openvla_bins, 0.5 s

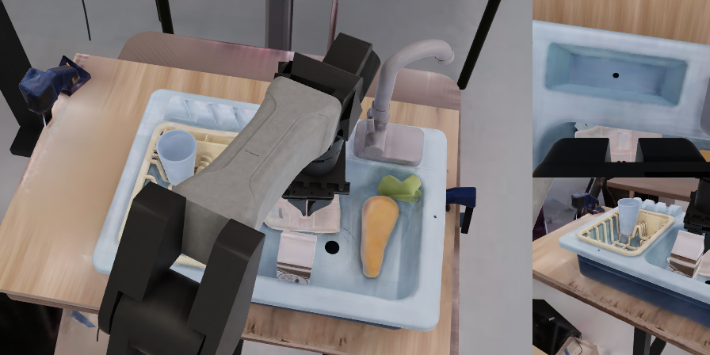R 51 40 839, -1 30 96, 100 5 -1, 2. Camera 786, 0 -52 -85

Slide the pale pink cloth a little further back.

128 127 126 128 128 128 7
